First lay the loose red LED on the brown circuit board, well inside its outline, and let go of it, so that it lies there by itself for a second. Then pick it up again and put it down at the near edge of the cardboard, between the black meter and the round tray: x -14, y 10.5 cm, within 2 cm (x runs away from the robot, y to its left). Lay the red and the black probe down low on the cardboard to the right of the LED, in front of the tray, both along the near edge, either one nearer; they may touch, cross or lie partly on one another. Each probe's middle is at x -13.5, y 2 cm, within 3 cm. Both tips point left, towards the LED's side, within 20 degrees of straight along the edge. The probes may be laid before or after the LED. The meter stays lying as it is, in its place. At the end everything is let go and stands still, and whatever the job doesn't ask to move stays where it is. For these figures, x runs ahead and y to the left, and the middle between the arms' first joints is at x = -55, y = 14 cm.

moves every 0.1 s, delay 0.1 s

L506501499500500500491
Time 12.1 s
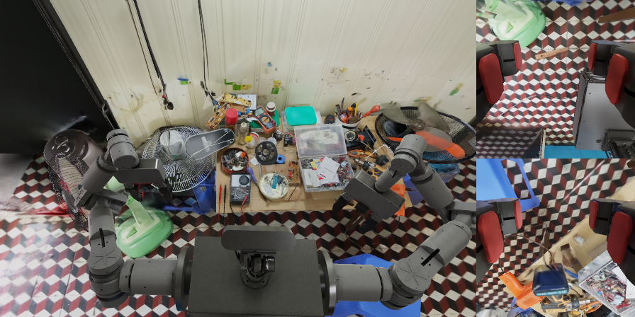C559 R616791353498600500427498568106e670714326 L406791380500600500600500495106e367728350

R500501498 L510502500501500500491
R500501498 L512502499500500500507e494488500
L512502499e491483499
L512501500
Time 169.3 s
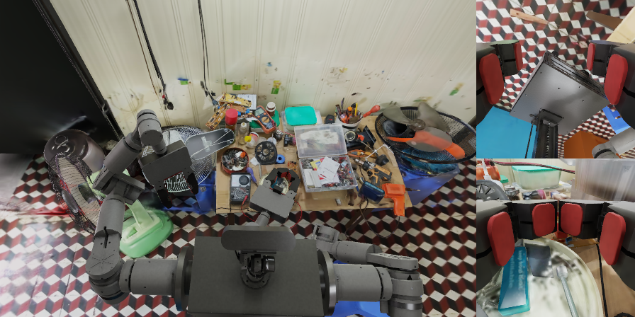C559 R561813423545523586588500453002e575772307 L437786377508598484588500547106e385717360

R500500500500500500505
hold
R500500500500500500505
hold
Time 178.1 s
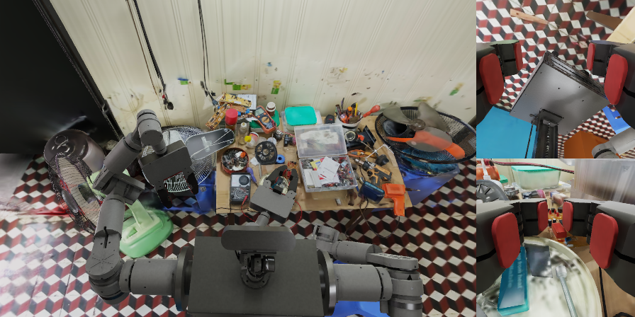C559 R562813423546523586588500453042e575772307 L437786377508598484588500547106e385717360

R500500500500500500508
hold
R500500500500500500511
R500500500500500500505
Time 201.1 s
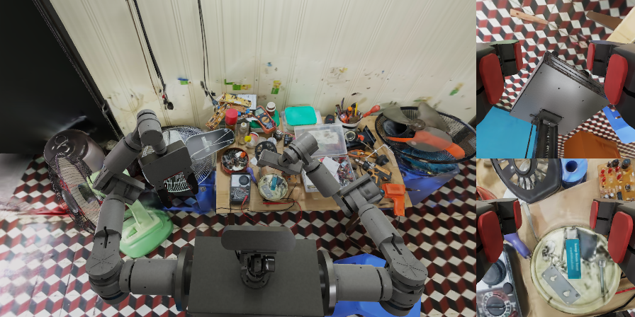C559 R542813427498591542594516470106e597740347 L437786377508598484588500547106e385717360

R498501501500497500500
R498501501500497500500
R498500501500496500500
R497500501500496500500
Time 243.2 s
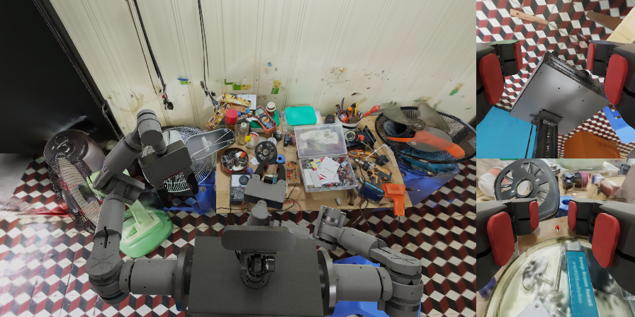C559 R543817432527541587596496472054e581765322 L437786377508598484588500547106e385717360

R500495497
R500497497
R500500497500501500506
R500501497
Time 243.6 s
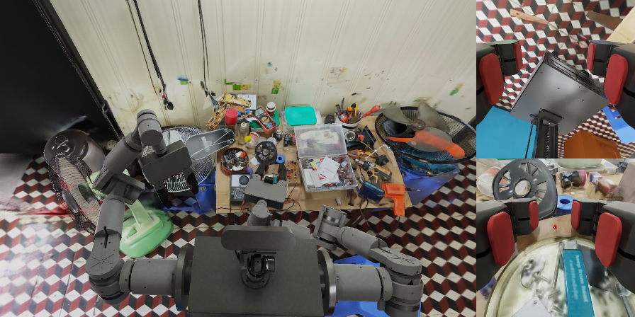C559 R544817431527542586596497471053e581765323 L437786377508598484588500547106e385717360

R499501497499500500507
R499500498500500500510
R499501499
R500503500500501500511
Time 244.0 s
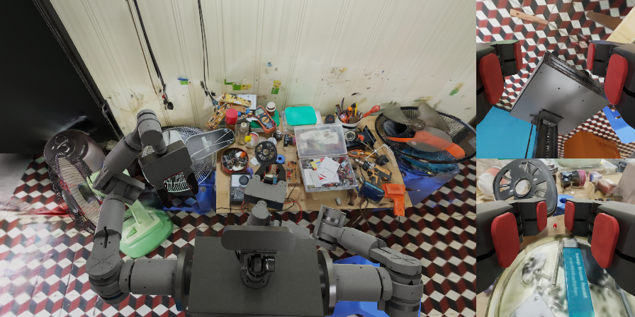C559 R544817431527542586596497471046e581765322 L437786377508598484588500547106e385717360

R500503499
R500502499500500500507
hold
hold
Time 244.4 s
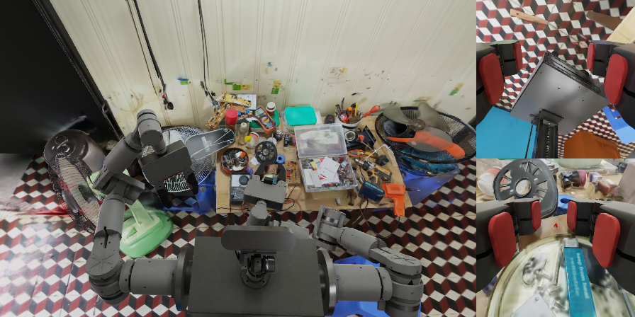C559 R544817431527542587596496471048e580765322 L437786377508598484588500547106e385717360

R501501499499501500509
hold
hold
R500501499500500500507
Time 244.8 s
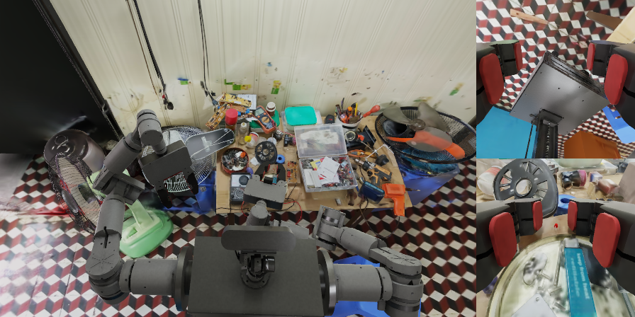C559 R544817431528542586596496471048e580765322 L437786377508598484588500547106e385717360

hold
hold
R500501499500501500508
hold
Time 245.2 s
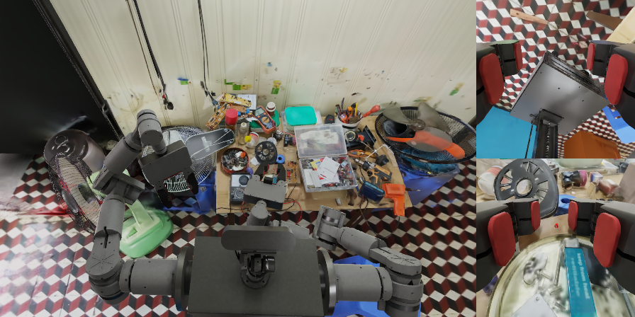C559 R543817431528542586596496472052e581765322 L437786377508598484588500547106e385717360

hold
R501501499500500500507
hold
hold
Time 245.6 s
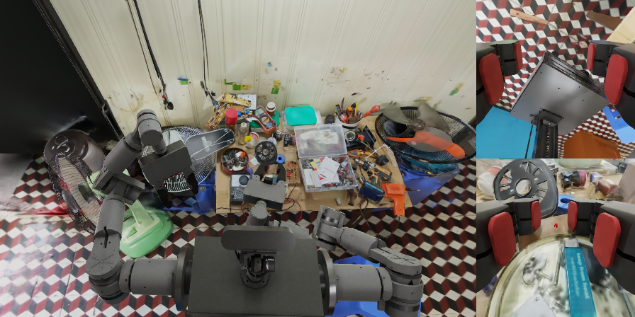C559 R544817431528542587596496471048e580765322 L437786377508598484588500547106e385717360

R500500500500500500506
hold
hold
R500501499500501500506
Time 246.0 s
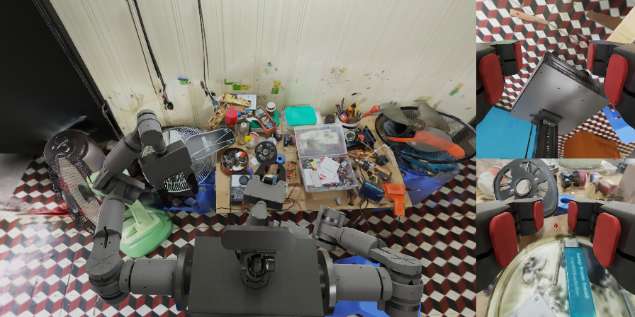C559 R543817431528542587596496472048e580765322 L437786377508598484588500547106e385717360

R501501499500501500506
hold
R500501500500500501505
R500500500500500500505
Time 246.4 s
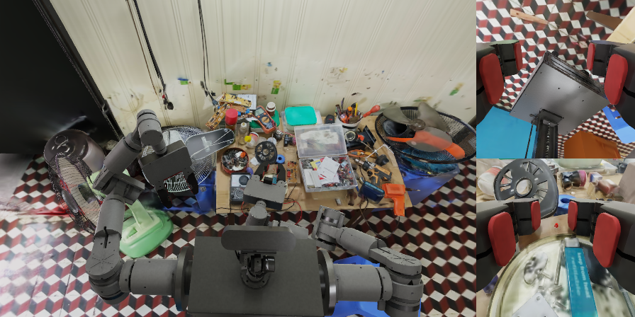C559 R543817431528542586596496471051e580765322 L437786377508598484588500547106e385717360

hold
R500501499500500500505
R501501499500500500506
hold
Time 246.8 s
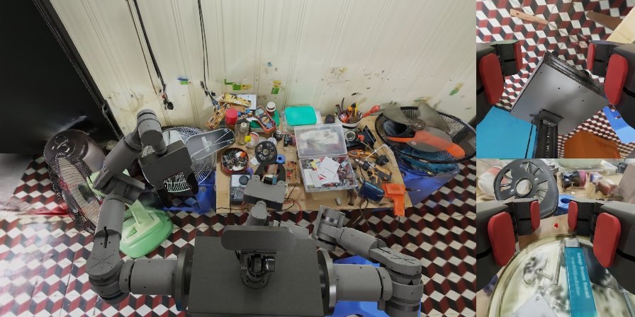C559 R543817431528542587596496471049e580765322 L437786377508598484588500547106e385717360

R500500500500500500505
hold
hold
hold
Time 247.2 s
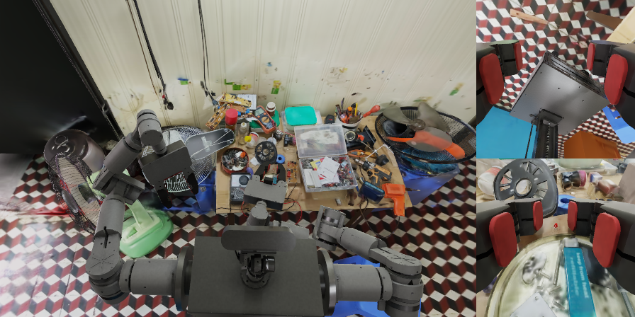C559 R544817431528542587596496472047e581765322 L437786377508598484588500547106e385717360

R500501500500501500506
hold
hold
R501500500500500500508
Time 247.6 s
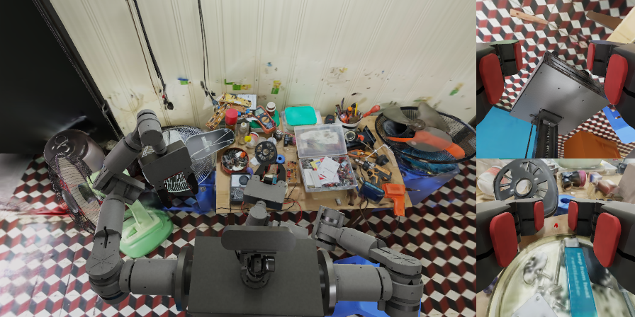C559 R543817431528542587596496471049e580765322 L437786377508598484588500547106e385717360

hold
hold
R501501499500500500508
hold
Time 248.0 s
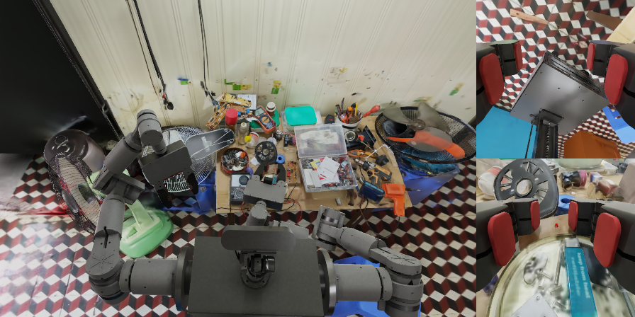C559 R543817431528542587596496471050e580765322 L437786377508598484588500547106e385717360

hold
R501501500500501500506
hold
hold
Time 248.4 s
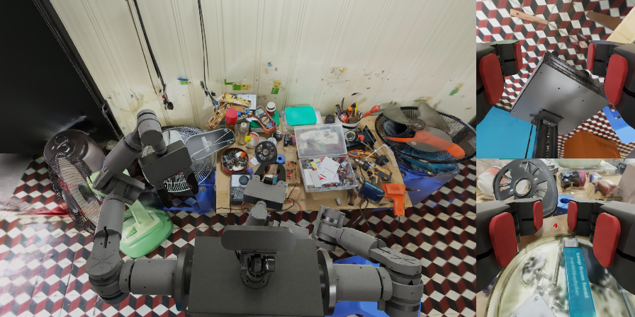C559 R544817431528542587596496471047e580765322 L437786377508598484588500547106e385717360

R501500500500500500508
R500500500
hold
R500501499499500500505
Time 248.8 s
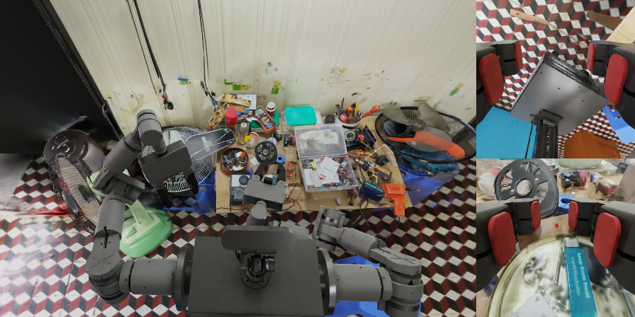C559 R543817431528542587596496472052e580765322 L437786377508598484588500547106e385717360

hold
R500501500500500500505
R501500500500501500507
hold
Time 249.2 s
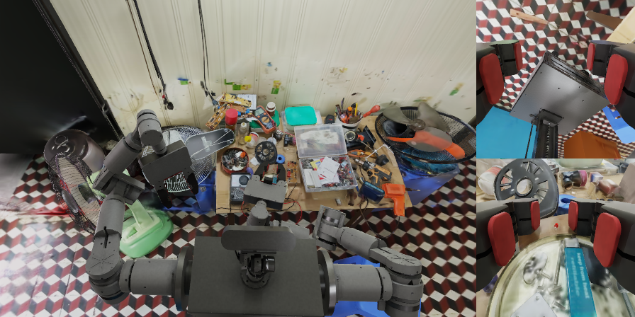C559 R544817431528542586596496472048e581765322 L437786377508598484588500547106e385717360

R500500499500500500506
hold
hold
R501501500500501500507
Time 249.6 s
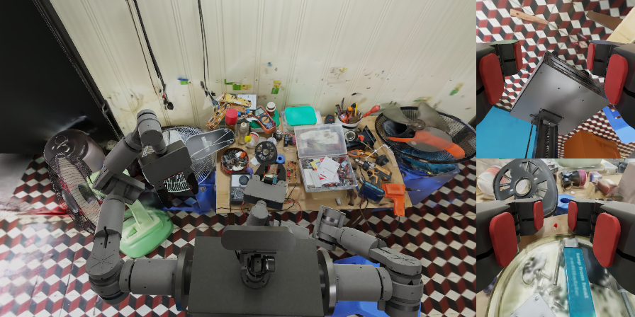C559 R544817431528542586596496471050e580765322 L437786377508598484588500547106e385717360

hold
hold
R500500500500500501507
hold
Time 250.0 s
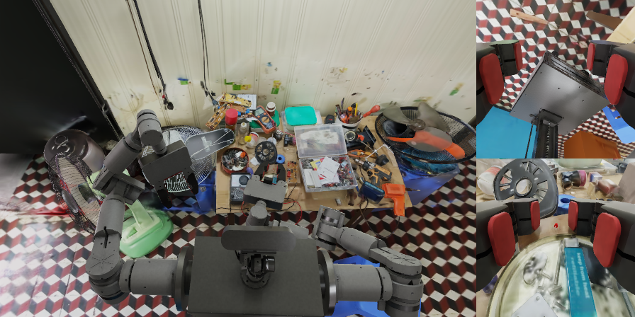C559 R543817431528542586596496471052e580765322 L437786377508598484588500547106e385717360

hold
R500500500500500500505
hold
hold
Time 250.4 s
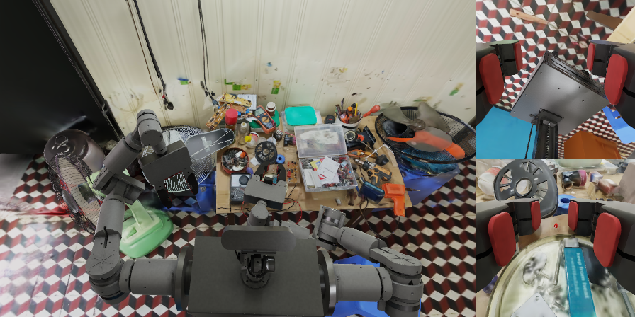C559 R544817431527542586596496472048e581765322 L437786377508598484588500547106e385717360

R500501500500501500507
hold
hold
R501500499500500500509
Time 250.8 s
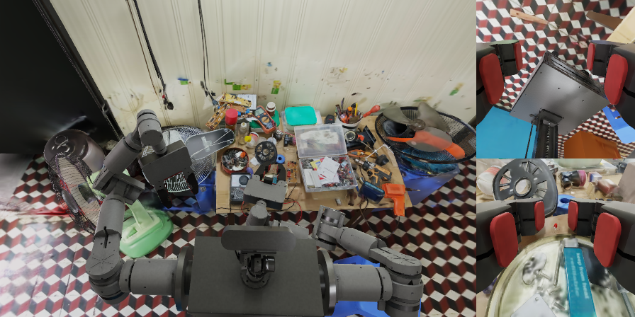C559 R543817431528542586596496471048e580765322 L437786377508598484588500547106e385717360

hold
hold
R501501500500500500508
hold
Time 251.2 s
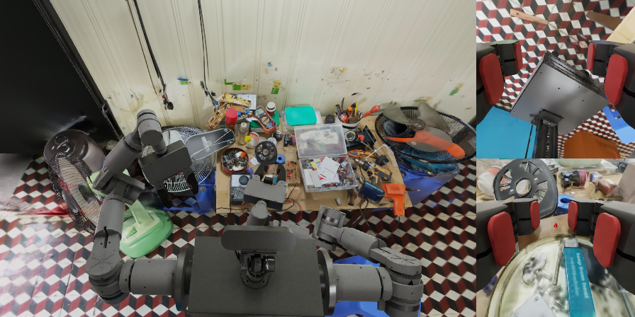C559 R544817431528542586596496471052e581765322 L437786377508598484588500547106e385717360

R500500500500501500460
R500500501500501500460
hold
hold
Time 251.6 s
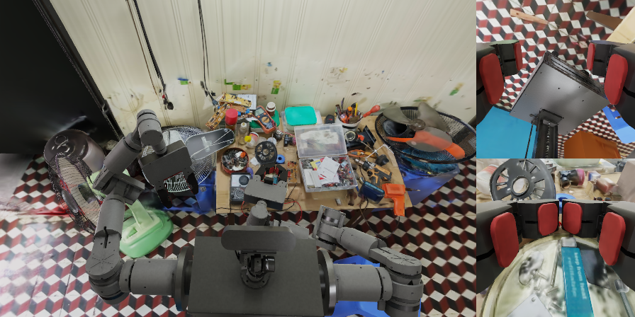C559 R544818431528542586595496471002e580765322 L437786377508598484588500547106e385717360

hold
hold
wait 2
R501493501501501501500
R501485501503503502500
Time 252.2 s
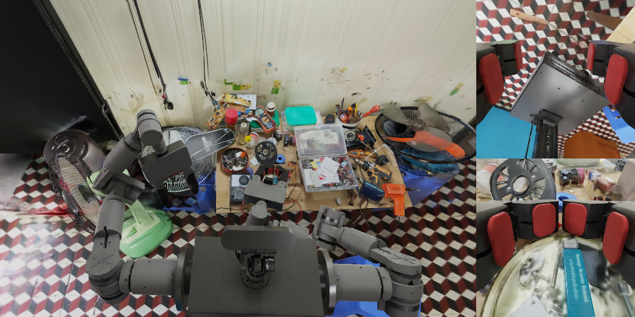C559 R545818431529543586595496470002e580765322 L437786377508598484588500547106e385717360

R504483499504504502500
R507483498505504501500
R510489496505504499500
R512495494505504498500
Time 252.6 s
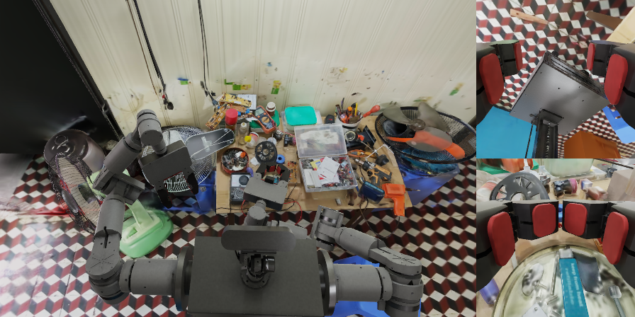C559 R546812430532539586594500465002e578764322 L437786377508598484588500547106e385717360

R511498493504504498500
R508498495503503499500
R507498496503503499500
R509498495503503499500
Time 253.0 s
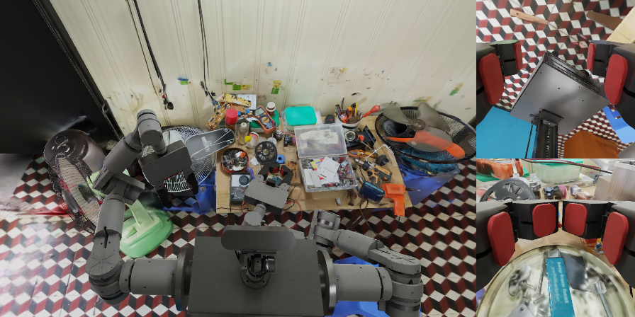C559 R551810427538533587592500460002e576766318 L437786377508598484588500547106e385717360

R509499495503503499500
R507499496503503499500
R506500496503503498500
R504500497502502499500
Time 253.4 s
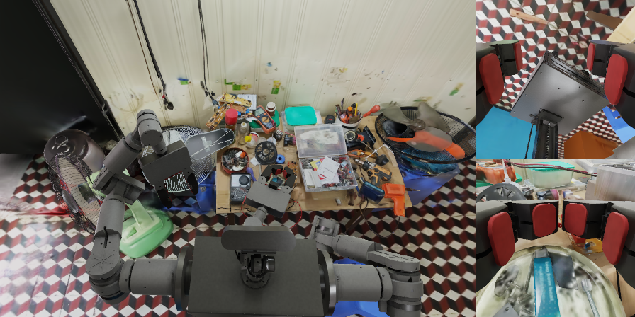C559 R554810425541528587591500458002e575769313 L437786377508598484588500547106e385717360

R504500498501502499500
R504500498502502499500
R504500498502503499500
R504500498501503499500
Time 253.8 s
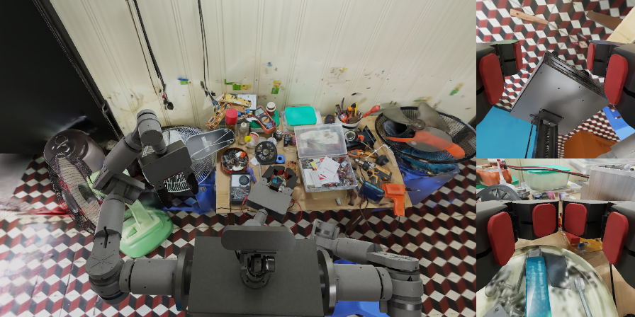C559 R556810424542526587590500456002e575770310 L437786377508598484588500547106e385717360

R504500498501503499500
R503500498
R502500499502502499500
R503500499502502499500
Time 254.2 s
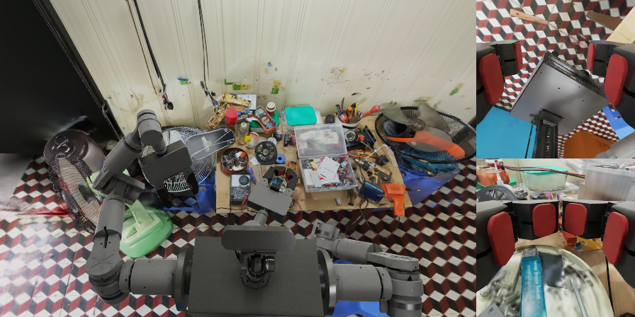C559 R557810423543525587590500455002e575771309 L437786377508598484588500547106e385717360

R502500499
R501500499
R501501499
R501501500
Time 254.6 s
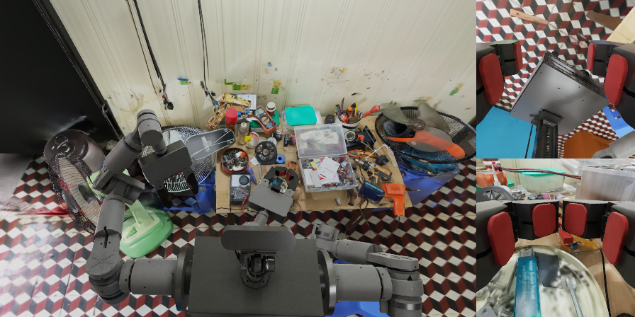C559 R558810423544524587589500455002e575771308 L437786377508598484588500547106e385717360

R502501500
R502501500
R502501500
R502501500
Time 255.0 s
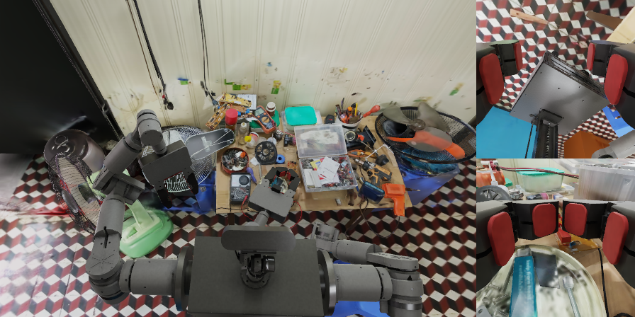C559 R559810423545523586589500454002e575771308 L437786377508598484588500547106e385717360

R502501500
R502500500
R502500500
R502501500
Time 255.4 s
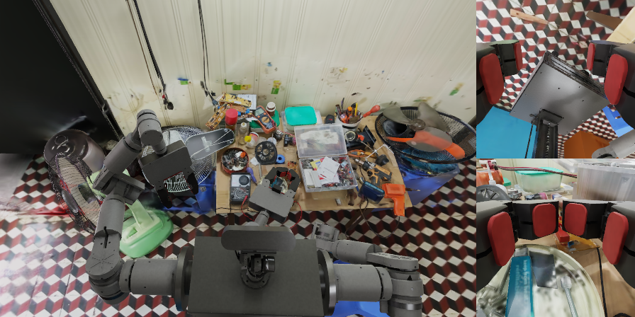C559 R560811423545523586589500454002e575772308 L437786377508598484588500547106e385717360

hold
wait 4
R501501501
R501502501
R502502501500501500500
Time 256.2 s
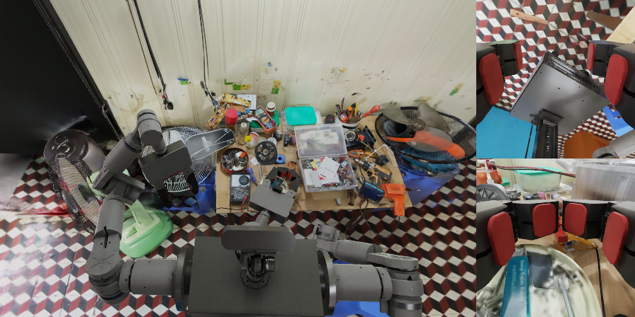C559 R561811423545523586589500454002e575772308 L437786377508598484588500547106e385717360

R502502501
hold
R500501501
R501502501
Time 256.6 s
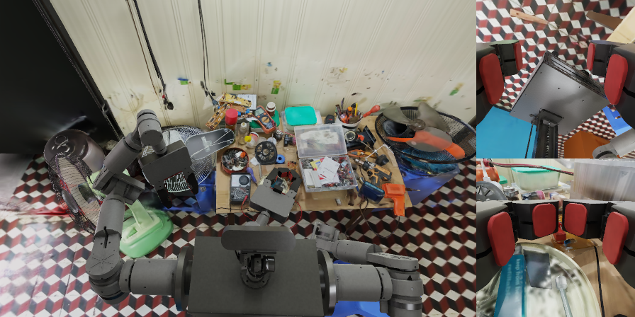C559 R562812423546523586588499453002e575772308 L437786377508598484588500547106e385717360

R501502501
R501502500
hold
R500502500
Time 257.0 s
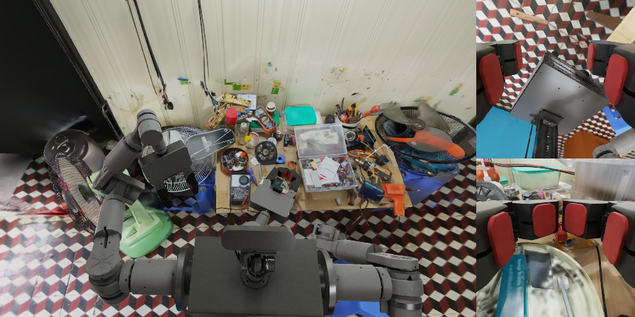C559 R562813423546523586588500453002e575772308 L437786377508598484588500547106e385717360

R500502501
R500502500
hold
hold
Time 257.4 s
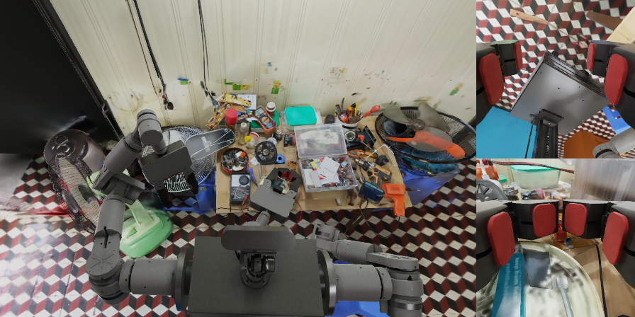C559 R562813423546523586588500453002e575772308 L437786377508598484588500547106e385717360

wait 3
R500500500500500500505
R500499500500500500505
R500499500500500500506
R500499500500500500505
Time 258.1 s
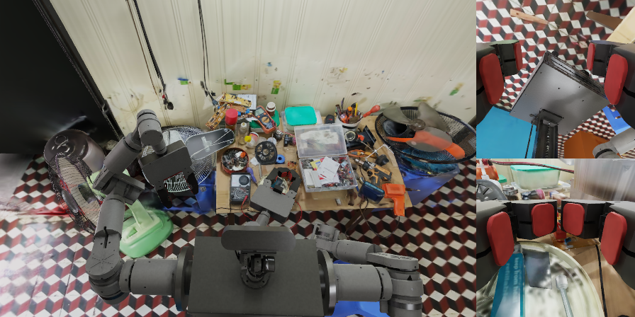C559 R562813423546523586588500453002e575772308 L437786377508598484588500547106e385717360

R500499500500500500518
R500499500500500500518
R500498500500500500528
R500499500500500500531
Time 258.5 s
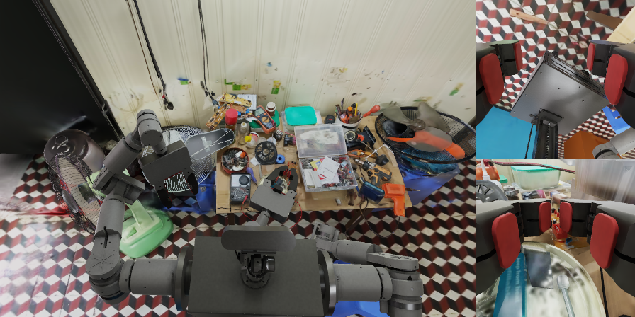C559 R562813423546523586588500453030e575772308 L437786377508598484588500547106e385717360

R500499500500500499506
R500499500500500499510
hold
hold
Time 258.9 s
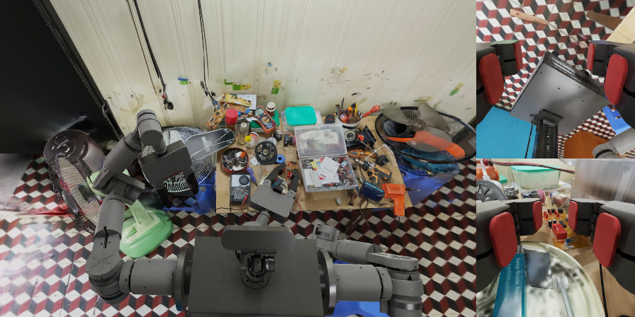C559 R562813423546523586588500453042e575772308 L437786377508598484588500547106e385717360

R500500500500500500516
hold
hold
R500500500500500500516
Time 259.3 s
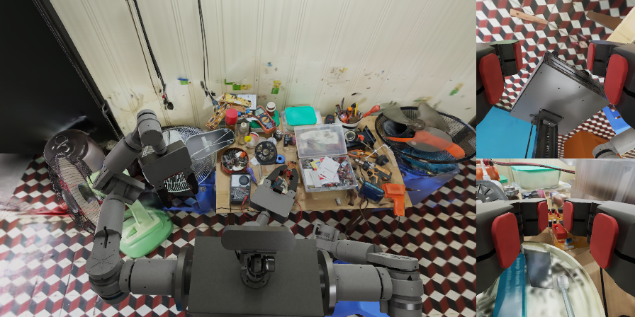C559 R562813423546523586588500453033e575772308 L437786377508598484588500547106e385717360

hold
hold
R500500500500500500512
hold
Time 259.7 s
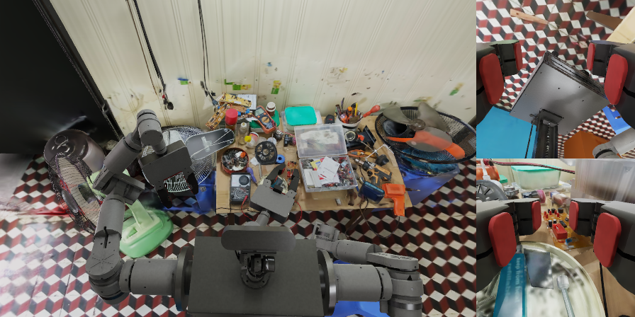C559 R562813423546523586588500453052e575772308 L437786377508598484588500547106e385717360

hold
R500500500500500500512
R500500500500500500506
hold
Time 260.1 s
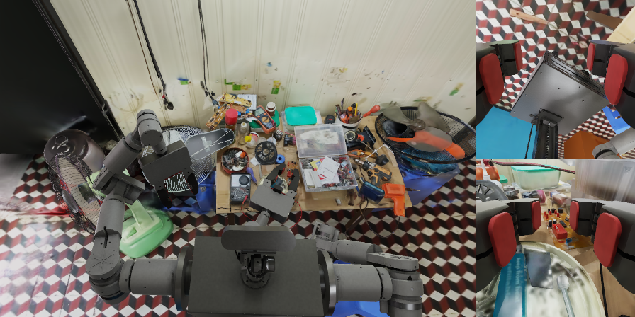C559 R562813423546523586588500453046e575772308 L437786377508598484588500547106e385717360

R500500500500500500509
R500500500500500500511
hold
R500500500500500500506
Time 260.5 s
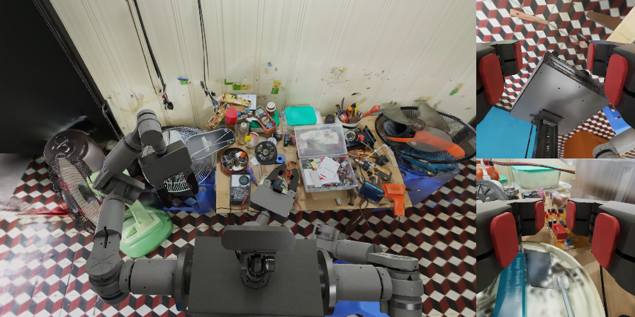C559 R562813423546523586588500453039e575772308 L437786377508598484588500547106e385717360

R500500500500500500515
hold
R500500500500500500506
R500500500500500500515
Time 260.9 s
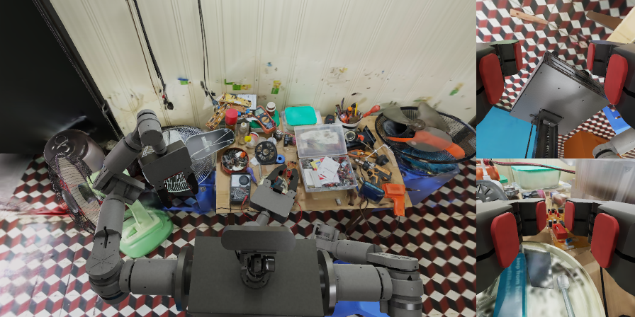C559 R562813423546523586588500453046e575772308 L437786377508598484588500547106e385717360

hold
hold
R500500500500500500514
hold
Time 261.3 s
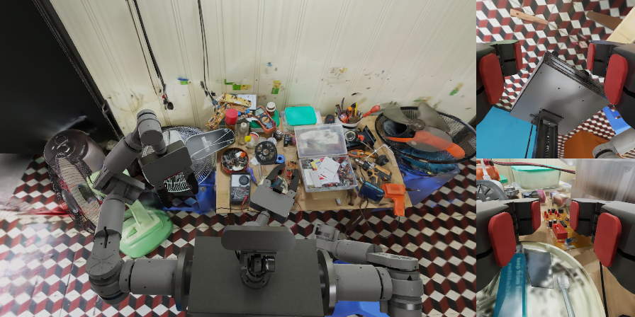C559 R562813423546523586588500453054e575772308 L437786377508598484588500547106e385717360

hold
R500500500500500500515
hold
hold
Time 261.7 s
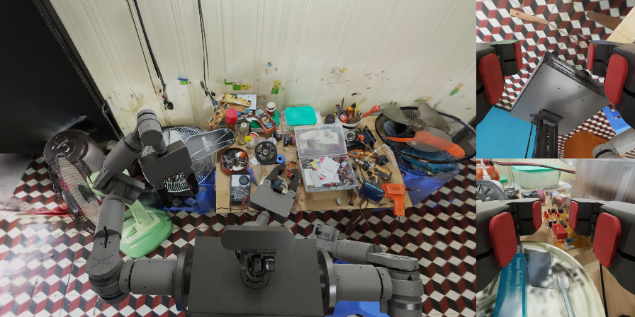C559 R562813423546523586588500453039e575772308 L437786377508598484588500547106e385717360

R500500500500500500516
hold
hold
R500500500500500500510
